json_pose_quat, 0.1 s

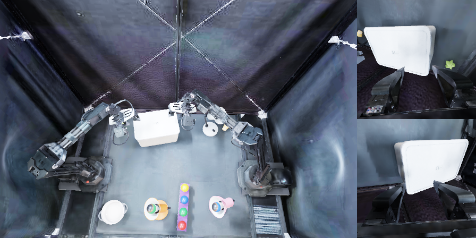R 290 9 220, -9 41 -91, -19 89 42, 62. L 246 234 226, 9 -42 -90, -18 89 -43, 62. Camera -219 6 1230, 44 -1 -90, 2 -100 3
{"right": {"position": [0.290, 0.009, 0.220], "rotation": [0.023, 0.104, -0.971, -0.214], "gripper": 0.062}, "left": {"position": [0.246, 0.234, 0.226], "rotation": [0.026, -0.097, 0.971, -0.217], "gripper": 0.062}}

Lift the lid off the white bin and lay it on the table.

{"right": {"position": [0.293, 0.006, 0.206], "rotation": [0.019, 0.100, -0.972, -0.210]}, "left": {"position": [0.248, 0.234, 0.209], "rotation": [0.027, -0.098, 0.971, -0.215]}}
